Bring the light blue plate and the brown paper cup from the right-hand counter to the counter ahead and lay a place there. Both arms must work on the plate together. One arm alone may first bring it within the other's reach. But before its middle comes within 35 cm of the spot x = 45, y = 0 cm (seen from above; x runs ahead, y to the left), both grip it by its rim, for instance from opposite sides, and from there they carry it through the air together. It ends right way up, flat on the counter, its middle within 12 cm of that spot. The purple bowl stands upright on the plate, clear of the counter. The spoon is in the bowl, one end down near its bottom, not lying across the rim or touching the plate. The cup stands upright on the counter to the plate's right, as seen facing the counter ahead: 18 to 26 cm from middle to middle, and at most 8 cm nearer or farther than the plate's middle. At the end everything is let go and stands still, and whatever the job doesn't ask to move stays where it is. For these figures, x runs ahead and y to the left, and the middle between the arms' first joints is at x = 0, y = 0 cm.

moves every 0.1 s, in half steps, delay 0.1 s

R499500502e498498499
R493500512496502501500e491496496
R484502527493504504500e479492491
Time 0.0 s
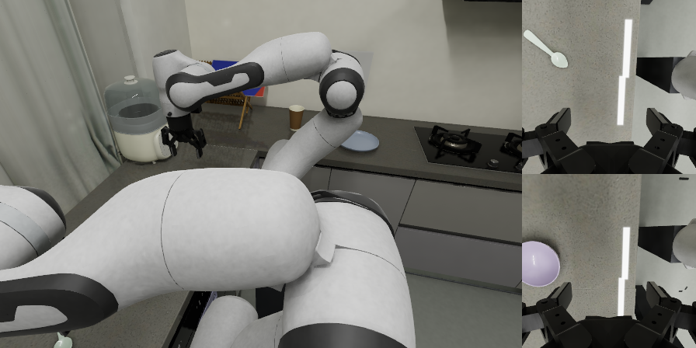C535 R433633462504600498598495479085e547558438 L401631318502600500598498479085e517560293

R474502547489508507500e464484486
R461506569484510510500e444478483
R453508594478512511500e423470486
R448512619477514514500e404464492
R447514648476518518500e390462504
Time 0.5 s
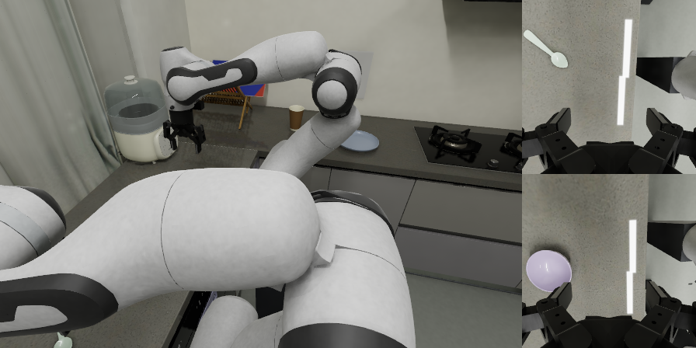C535 R430632472498600492596500472085e543557435 L401631318502600500598498479085e517560293

R454518678477522524500e379462517
R468520707480526527500e374464532
R489526737485530530500e374468551
R518530763491534533500e380474572
R552536786496538534500e389480593
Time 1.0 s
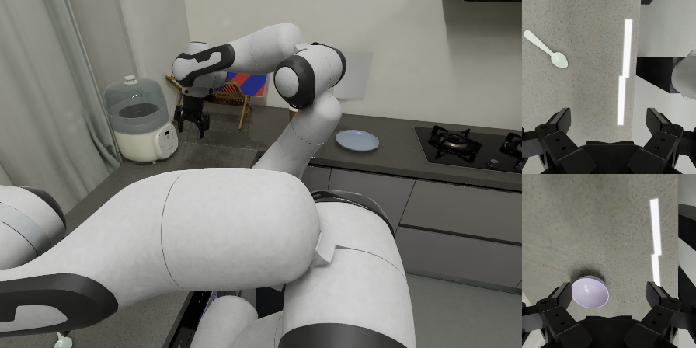C535 R427635508478596484588513455085e526552435 L401631318502600500598498479085e517560293

R544530708498526525500e418488579
R575536717504530524500e429494591
R612542734510536524500e443500604
R591532682509526519500e458502584
R646544704513532520500e467508603
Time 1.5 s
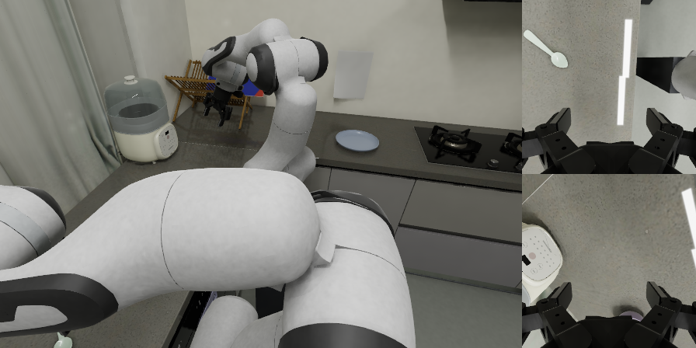C535 R444640551459591494571528436085e513550447 L401631318502600500598498479085e517560293

R696556718519540518500e482514615
R656546670515532513500e488514595
R712560673519536510500e501520607
R760568668522542507500e517526613
R702554628519532504500e516524591
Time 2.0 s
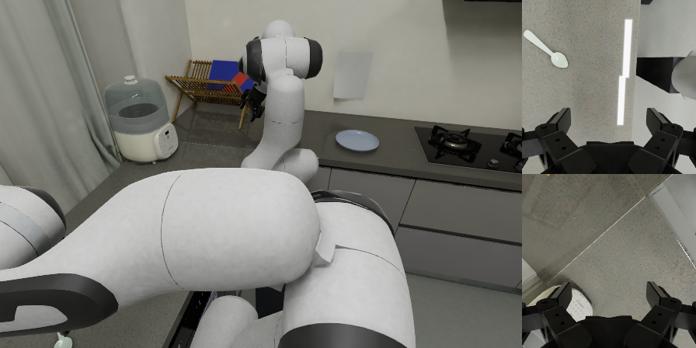C535 R480648583452586515551542424085e512551462 L401631318502600500598498479085e517560293

R758568617520538499500e534530599
R797578597522544497500e552538598
R723562574518532496500e543532578
R763574550517536494500e560538580
R788580525518540489500e574544575
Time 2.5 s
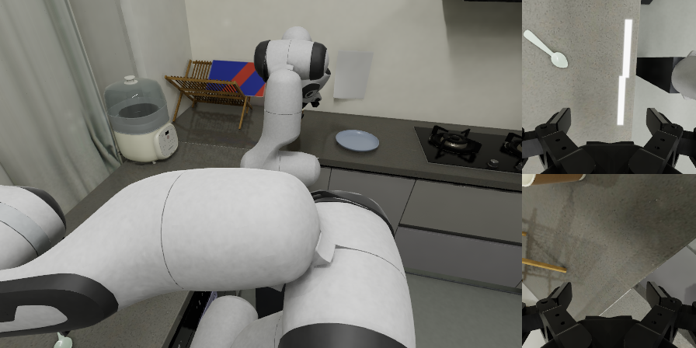C535 R532659599460583538530551419085e519555476 L401631318502600500598498479085e517560293

R717562520514530490500e558536560
R745572493512534489500e571542557
R758578471511536485500e578546551
R695560480509528487500e561538541
R708568456507528486500e569542537
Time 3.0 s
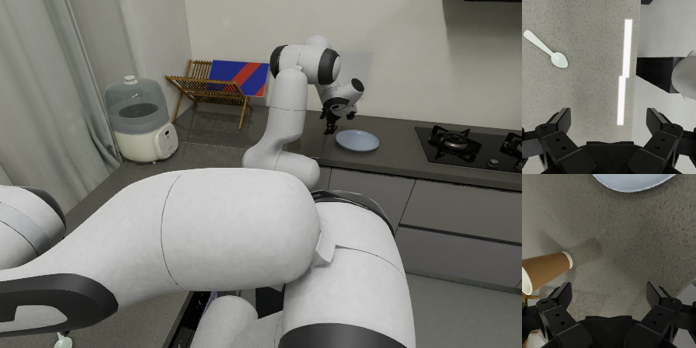C535 R579670595477582552514556418085e530561483 L401631318502600500598498479085e517560293

R704568443506528484500e571544530
R707568428505530485500e574546525
R691566421503528485500e571544520
R653558434501522487500e560540517
R602542463502514489500e541532517
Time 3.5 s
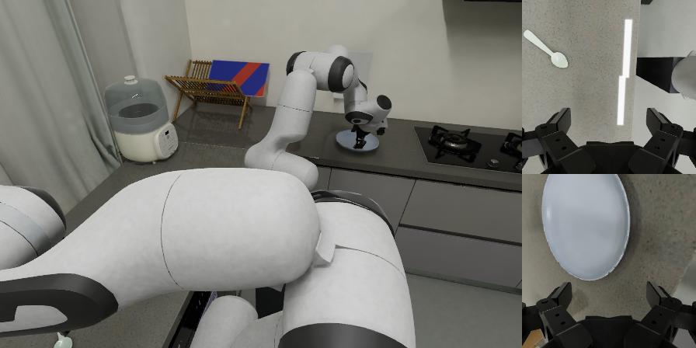C535 R616680579494582556502557418085e541566485 L401631318502600500598498479085e517560293

R554528493502506493500e525524517
R526516512
R512510518
R512510516
R512510514
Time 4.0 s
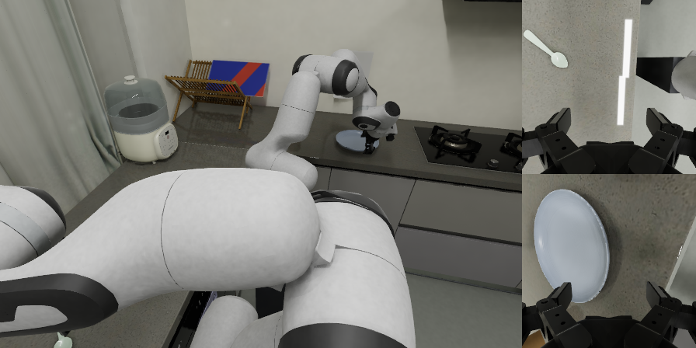C535 R624683574498582557500557418085e546568486 L401631318502600500598498479085e517560293

R511512512
R511512512
R511512512
R511512512
R511512512
R509512510
R506510509
R503506505
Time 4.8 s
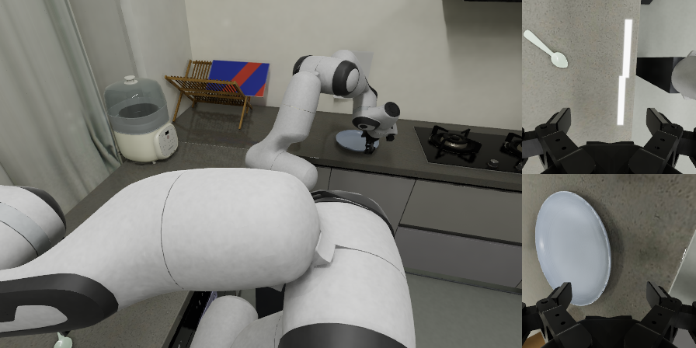C535 R625684575499582557501557418085e546569486 L401631318502600500598498479085e517560293

R503502503
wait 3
R504500501
R505504503
R508508506500500500460
R511514510500500500460
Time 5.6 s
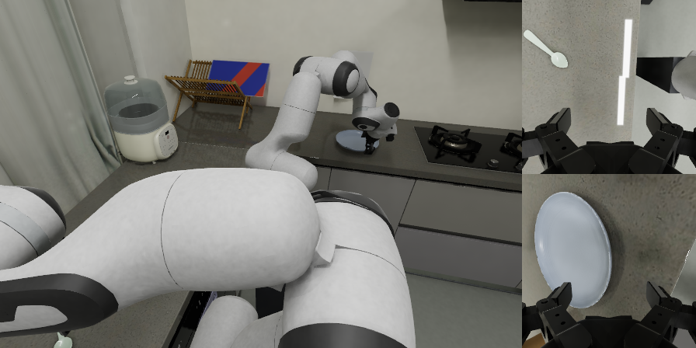C535 R626685576499582557501557418084e547570488 L401631318502600500598498479085e517560293

R516520515500500500460
R519524518500500500460
R519526520500500500460
R520526522500500500467
R516526525500500500476
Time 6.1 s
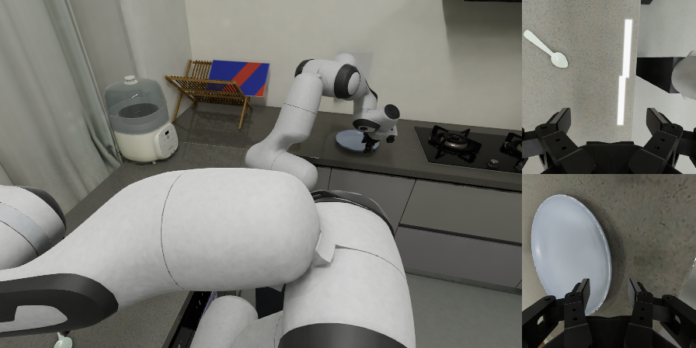C535 R628688579499582557501557418041e549573490 L401631318502600500598498479085e517560293

R514528525500500500485
R510530526500500500495
R506528525
R505522521
R505518519
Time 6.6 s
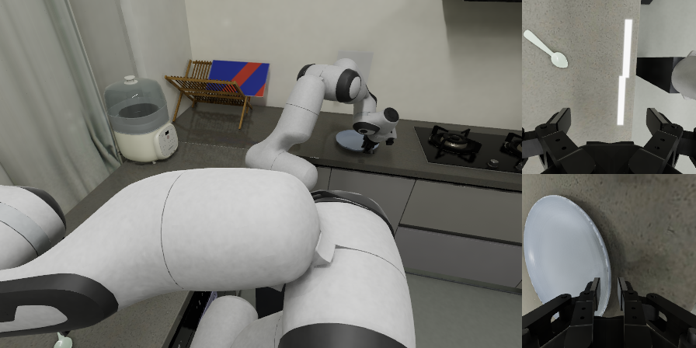C535 R629694582499582557501557418022e551578494 L401631318502600500598498479085e517560293

R504514518
R504512518
R503510514
R503512514
R503512514
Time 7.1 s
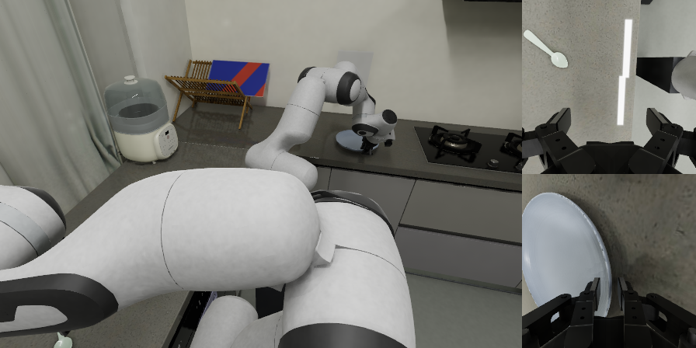C535 R630697585499582557501557418022e552580496 L401631318502600500598498479085e517560293

R503508512
R502504510
R504502507
R503502505
R503502505
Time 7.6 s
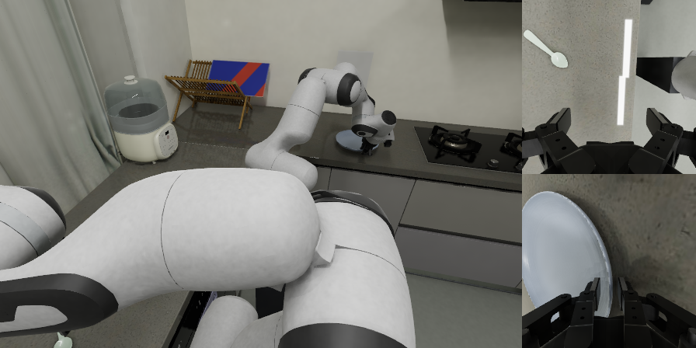C535 R630698586499582557501557418022e553582496 L401631318502600500598498479085e517560293

R503502503
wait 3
R500502502502502500478 L502502510501496498500
R500502502500502500478 L505504521501492498500
R500502500500500500482 L510508551504480493460
R502498500500500500491 L517514578508470490460
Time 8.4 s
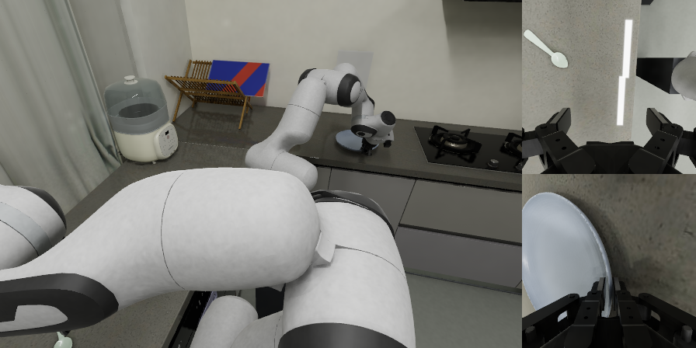C535 R630699586500582557501557418009e553582497 L401631319502600501598498480083e517560293

R499500496500500502492 L515514570506474490460
R499500496500500502492 L514516577505472488461
R499498496 L514518585507468486470
R499498496 L513518587509466486480
R499490494 L513518596509464486489
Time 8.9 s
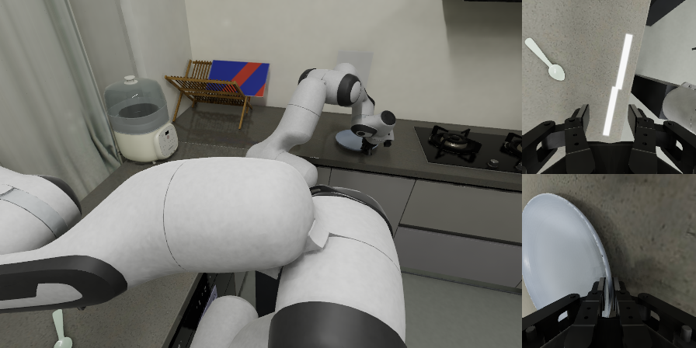C535 R630698587500582557501557418009e553582497 L405633331506600506600494497040e516560295

R499484494 L512518600509462486500
R498480492 L509516597509464486500
R490468484 L510516601509464486500
R481456474 L510516602509462486500
R476450467 L509516597509464486500
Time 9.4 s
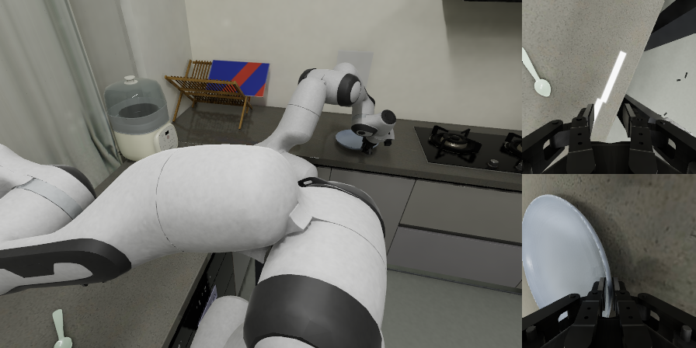C535 R631697588500581558501558419008e552581496 L408636347511598513597487518034e513558297

R458444446 L509516599509464486500
R441440428 L510518602509462486500
R435438419 L509516599509464486500
R427434411 L511518598509464486500
R420432406 L512518600509464486500
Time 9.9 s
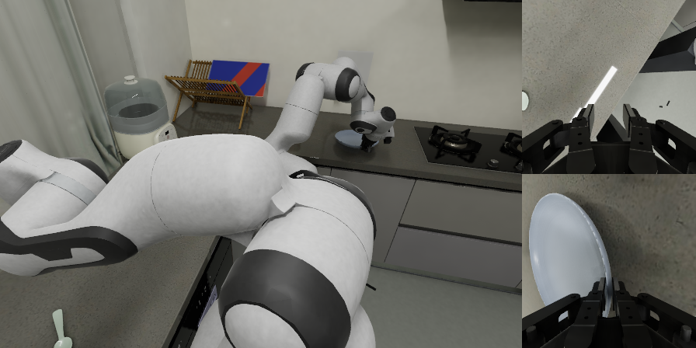C535 R627691583500581558500558419008e549575492 L411638363514597522590478538034e509556299

R417432405 L511518598509464486500
R413432402 L512518600509464486500
R411434402 L512518602509462486500
R411436402 L512516600509464486500
R414440408 L513518604511462485500
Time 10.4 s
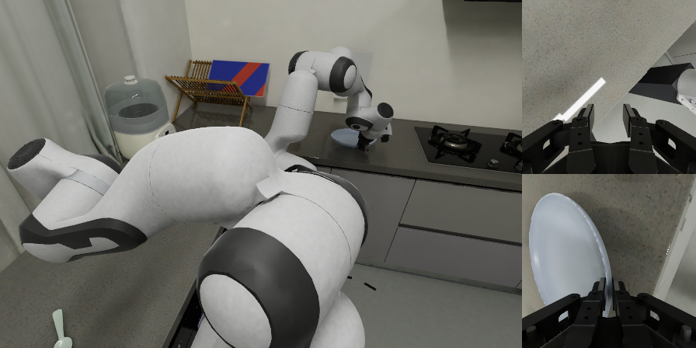C535 R617683571500582557500557418008e542564482 L414641379515594530578470554034e506555301

R419444412 L513518606510462483500
R427452421 L514518600509464486500
R437462435 L514518602508464484500
R448470445 L515518605510462483500
R456478455 L514518600510464483500
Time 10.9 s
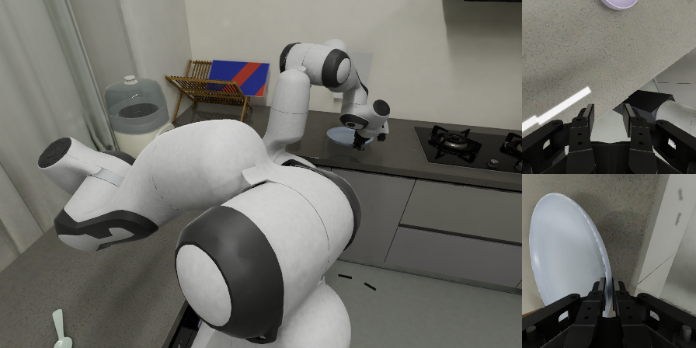C535 R609676561500581558500558419008e534557472 L417643396513591539563462568034e502554304

R464484463 L514520602510462483500
R470486468 L513520606510462483500
R473488472 L514518600509464486500
R475490473 L515518603510464483500
R475490475 L516518607510462483500
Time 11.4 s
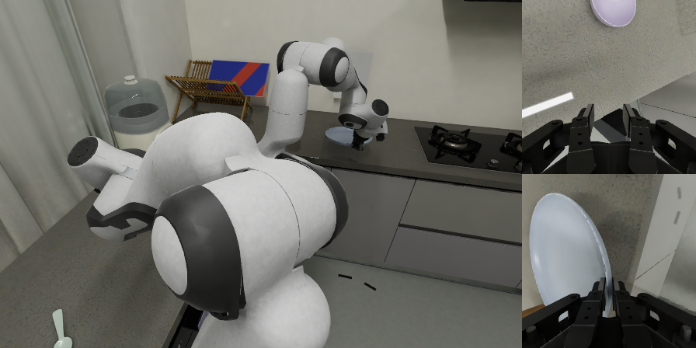C535 R607674559500581558500558419008e532556470 L420646412510588546544454578034e497553308

R475490475 L514518602510464483500
R475490475 L515520605510464483500
R475490475 L514520602512464483500
R475490475 L515518595512466483500
R478488477 L510516576511474485500
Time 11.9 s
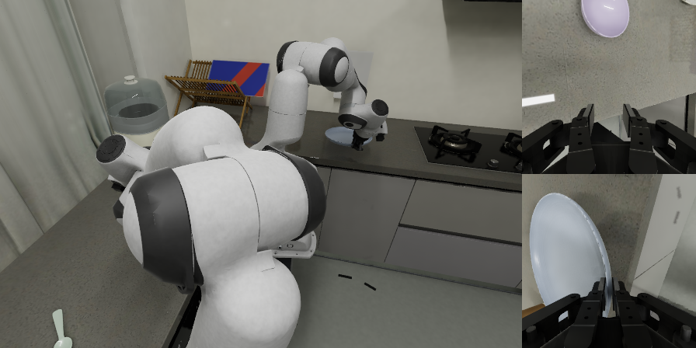C535 R606675558500582558500558418008e532556469 L423648428504585553523448582034e489552312

R482490484 L510514566509478486500
R489492490 L506512558507480488500
R493496496 L506512552505482488500
L507510548506486490500
L504510542504488493500
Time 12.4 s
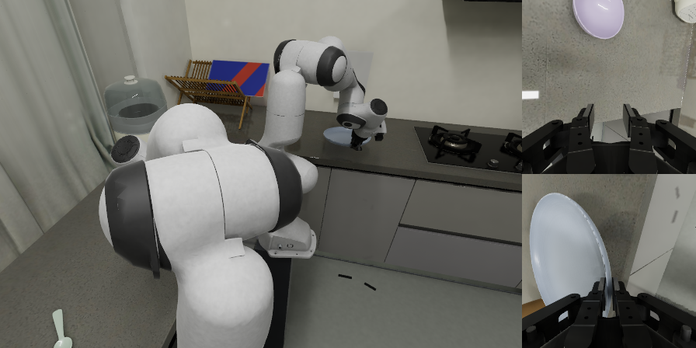C535 R604673556500582558501558418008e530554467 L424650437502582557510443582034e482552316

L503510536502490493500
L503510530501492496500
L503510530501492496500
L503510530503492495500
L503510530503494495500
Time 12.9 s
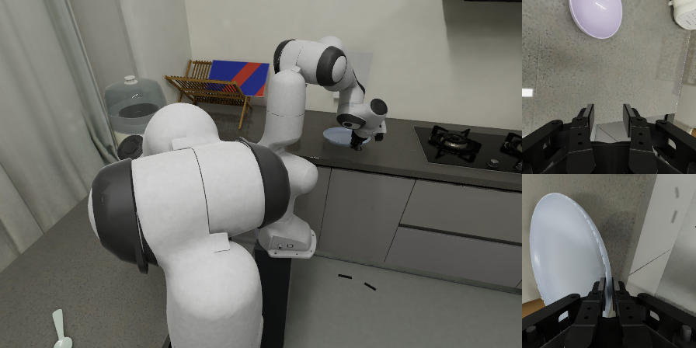C535 R604673556500582557501557418008e529554466 L425650441500582558504442582034e479552317

L504508524501496496500
L503508520
L502506516
L502506516
L501506514
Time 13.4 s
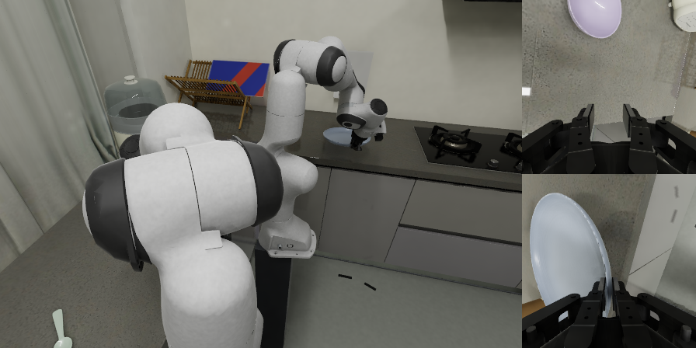C535 R604673556500582557501557418008e529554466 L425651443500581558502442581034e477553318

L503506514
L503508514
L503508514
L503508514
L503506512
L503506512
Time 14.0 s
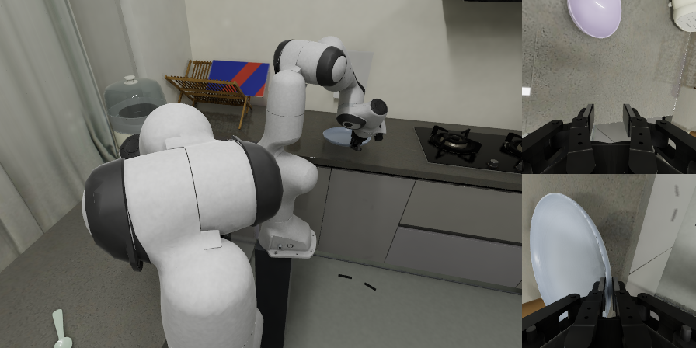C535 R604673556499582557500557418008e529554466 L425651443500581558502442581034e477553318

L503506512
L500504510
L500504510
L502504510
L502504510
L502504508
L502504508
L502504508
L502504508
L502504508
L502504508
